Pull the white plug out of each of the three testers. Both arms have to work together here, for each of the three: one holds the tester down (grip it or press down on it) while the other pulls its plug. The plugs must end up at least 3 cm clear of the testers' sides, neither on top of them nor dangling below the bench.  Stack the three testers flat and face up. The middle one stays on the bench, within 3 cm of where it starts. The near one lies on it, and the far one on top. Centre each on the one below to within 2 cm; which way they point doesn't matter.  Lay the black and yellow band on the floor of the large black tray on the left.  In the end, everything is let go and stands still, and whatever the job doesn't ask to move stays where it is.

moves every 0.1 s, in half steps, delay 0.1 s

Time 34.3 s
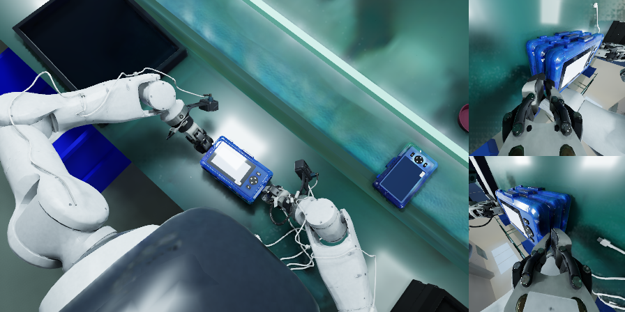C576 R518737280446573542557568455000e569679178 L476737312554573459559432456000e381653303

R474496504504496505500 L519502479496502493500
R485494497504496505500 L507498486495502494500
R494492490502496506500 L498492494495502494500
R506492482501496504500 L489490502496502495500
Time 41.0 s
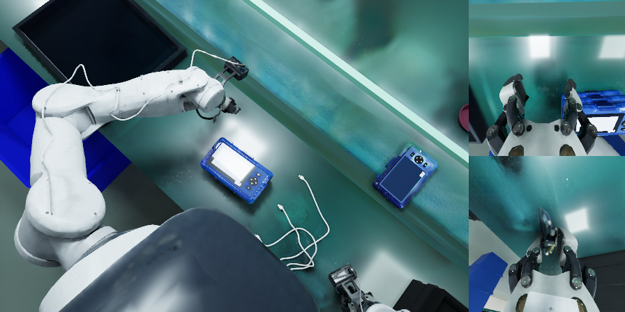C576 R581743203492599515589501545004e572640129 L490730350525593528575500434077e399659311

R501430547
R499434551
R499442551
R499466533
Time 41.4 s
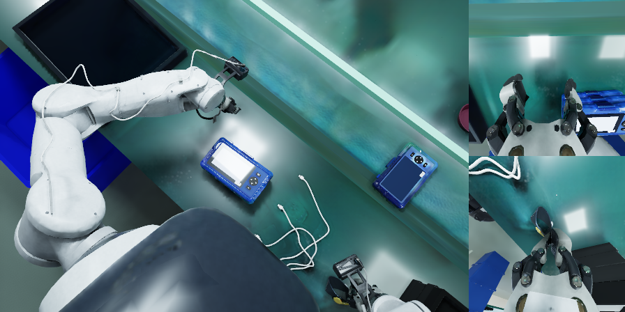C576 R581731211492599514590500544000e572640129 L490730350525593528575500434077e399659311

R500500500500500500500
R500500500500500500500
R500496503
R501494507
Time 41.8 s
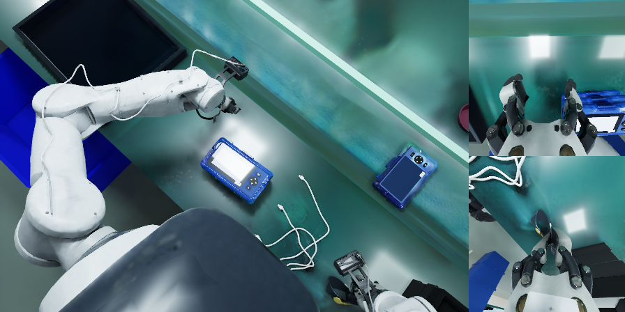C576 R581730212493599515590500544000e573640130 L490730350525593528575500434077e399659311

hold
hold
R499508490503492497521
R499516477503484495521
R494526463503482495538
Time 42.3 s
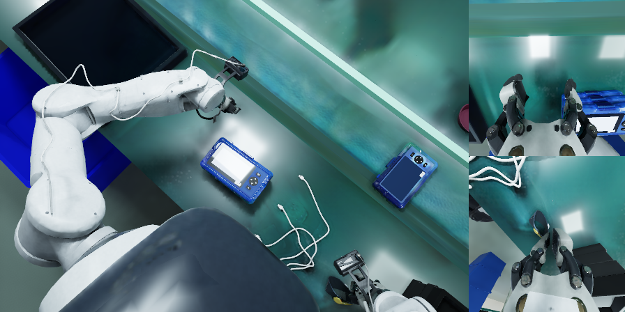C576 R581730212494598517588497548011e572640129 L490730350525593528575500434077e399659311

R493526461503482495525
R493526461502484496536
R492522470502486496524
R493518474500490497514
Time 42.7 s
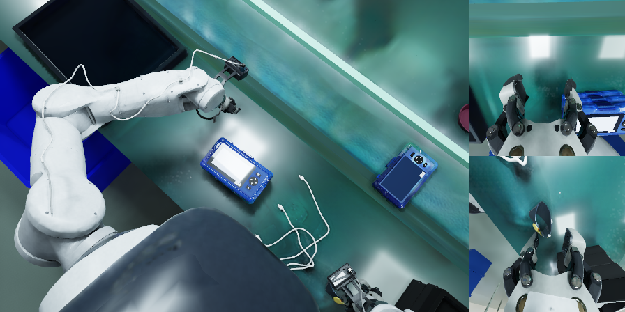C576 R581735205497598519580491559061e570636125 L490730350525593528575500434077e399659311

R493510482
R495508485500494500523
R497510487502492499523
R496512483502494499515
